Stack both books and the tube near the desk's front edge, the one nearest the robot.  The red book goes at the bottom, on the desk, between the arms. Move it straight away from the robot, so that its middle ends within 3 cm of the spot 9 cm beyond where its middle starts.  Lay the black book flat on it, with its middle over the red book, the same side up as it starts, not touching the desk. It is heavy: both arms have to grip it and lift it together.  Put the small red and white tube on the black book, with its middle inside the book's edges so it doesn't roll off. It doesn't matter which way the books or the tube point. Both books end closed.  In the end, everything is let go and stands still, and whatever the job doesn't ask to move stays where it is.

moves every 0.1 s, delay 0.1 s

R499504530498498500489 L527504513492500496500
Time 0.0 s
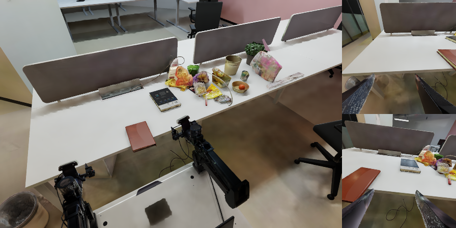C543 R511696433450520585585494552087 L381701364460525588591500542088

R499504531498497500489 L527505513491500496500
R497495550503494502493 L537502518489497496500
R494493565503491502488 L546503524485494493500
R496496580503492501489 L562504532483496490500
R494491579505491501483 L557505531483493489500
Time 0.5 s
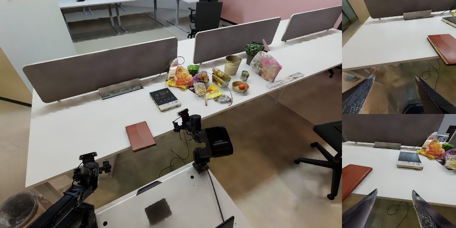C543 R512703455447531579583499555069 L403705373467549580593504535088

R496497575502491500488 L557511529481495489500
R497504571499491500482 L556514526479496489500
R497508568497491499488 L556516524478497489500
R497511565495492499483 L555517523477498489500
R498512564495492499488 L553517521476499490500
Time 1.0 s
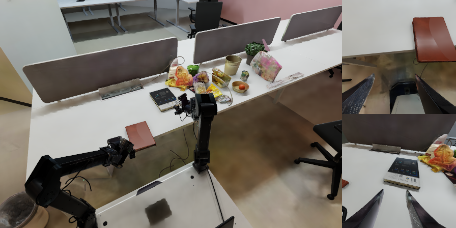C543 R511704491438531572575500566042 L431710389474577558592502539088

R498513561494492499482 L550517519476499490500
R498512559494492499488 L549517517476499490500
R497512556494492499483 L539519515481500493500
R498512555493492499488 L531521513486500496500
R498513552493492499482 L524522513490500498500
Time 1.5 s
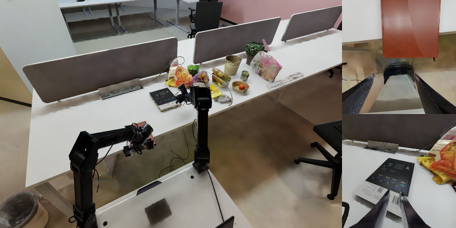C543 R510709523431537562568503573015 L455719400487594530592500539088

R498512551493492499488 L523522514491499497500
R498512541494494500500 L513513507494499498500
R499511531496497500500 L503505500497500500500
R499509526497498501500 L497498497
R498506526 L497498498
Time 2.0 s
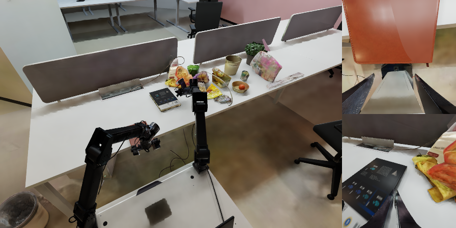C543 R510715546427541555562506578000 L462726405490597522592501539088

R499504514 L497498498
R500506499496500501500 L497498498
R500500497 L498498498
R499495499 L498498498
R499489500 L498498499
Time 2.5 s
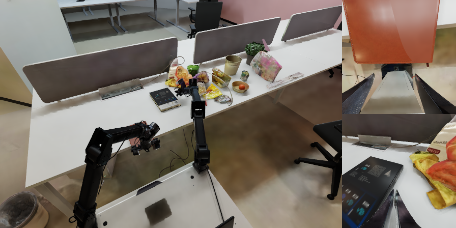C543 R510720550427543553562510578000 L462726405490597522592501539088

R499485502503499500500 L498498499
R499486502 L498498499
R500492500 L498498499
R500501498 L498498499
R500501498 L498498499
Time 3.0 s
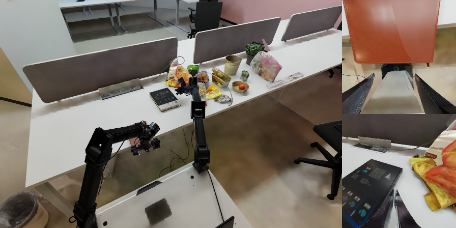C543 R510716551427542554562508578000 L462726405490597521592501539088

R500498499 L498498499
R499497499 L498498499
R499497499 L498498499
R499498499 L498498499
R500497499 L498498499
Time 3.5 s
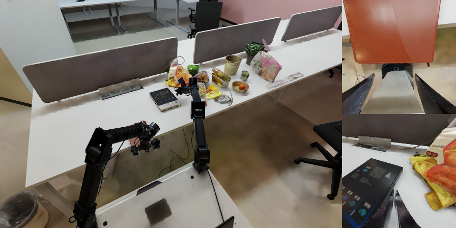C543 R510717551427542554562508578000 L462726405489597521592502539088

R500497499 L499498500
R499497499 L499498501
R499497500
R500497500 L499498501
R500498500 L499498501
R499498499 L499498501
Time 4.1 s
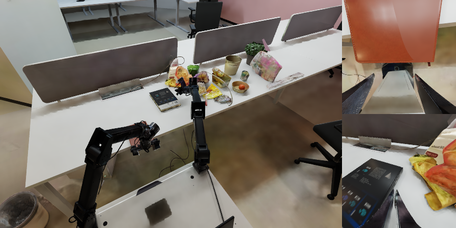C543 R510717551427542554562508578000 L462726404489597521592502539088

L500498501
R499498499
R500498499
R500498500
R499498499
R500511499 L497501512500499500500
R500524499499499499500 L494503523
R497525497498499497500 L487505530
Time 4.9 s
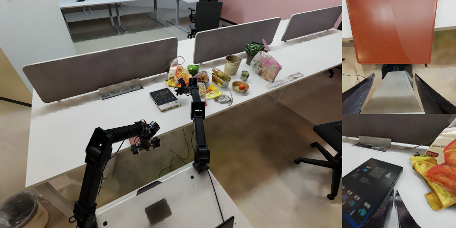C543 R510719551427542553562508578000 L462725407490597522592501540088

R494519496497500496500 L481505528
R486507493498498496500 L480503530499500501500
R476502489497496497500 L478502533
R471494487497495498500 L479502532501498501500
R472491486497495498500 L480503530
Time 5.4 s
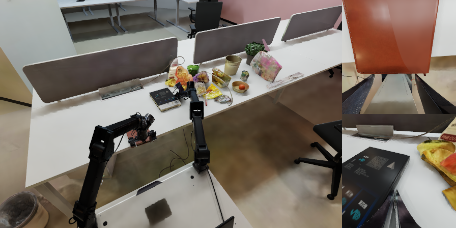C543 R506728548428550549561510579000 L456725420490598520591501541088

R466492480496494499500 L481503528500498502500
R460492476496492499500 L481503527501498502500
R457491476498492500500 L485504520
R459491477500492502500 L489503514
R462491478501493503500 L494503506
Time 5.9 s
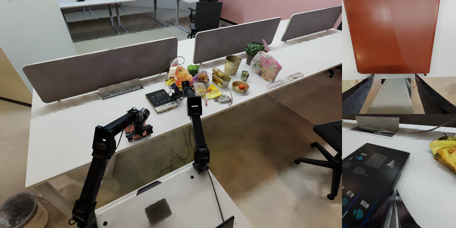C543 R498728542431557545560510580000 L450725431490598520590500543088

R464491479501494503500 L496503502
R464490478500494503500 L501494496503500503482
R462490478500493503500 L506482491506501503482
R464490479500493504500 L511469504513508505470
R467491480500494504500 L515465519519515506479
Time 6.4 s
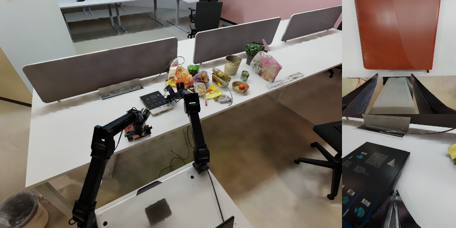C543 R488728535430557543557508582000 L450722429486596524591503542066

R477490487500495503500 L509480537522519505476
R485490493500496503500 L504493546524521503486
R499491501501500501500 L501499554525523501480
R509491507503503500500 L500497559526523501486
R518481501503503500500 L503493562527524500480
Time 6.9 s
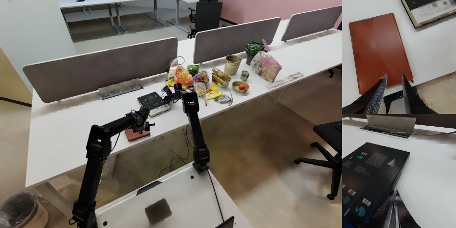C543 R484728533429557542556508582000 L452716446494582557599498514029

R525471494502502500500 L504496562527524500487
R525471485501498496500 L505502557525525501480
R519480475500494493500 L505501554525525501486
R515492467497492490500 L505498548518517500500
R514495465497491490500 L505497542510509500500
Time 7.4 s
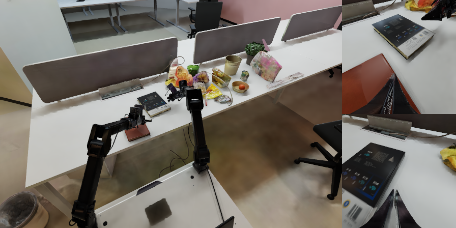C543 R494720527432561542556505583000 L451718472517557580598499481000

R517494465497492489500 L506502534504504500500
R520494465498492489500 L505509530501504500500
R514496477499495492500 L503511517
R506498490500498496500 L502508504
R502499498 L502501501
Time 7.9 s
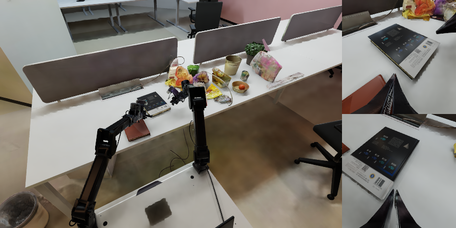C543 R500718514437571532547502588000 L452719485520553582597500476000

R500498498 L504498501
R499496499 L505498501
R500496499 L504499501
R500496499 L504499501
R499496499 L504499501
R499496499 L505499501
R499496499 L505499501
R500496499 L504499501
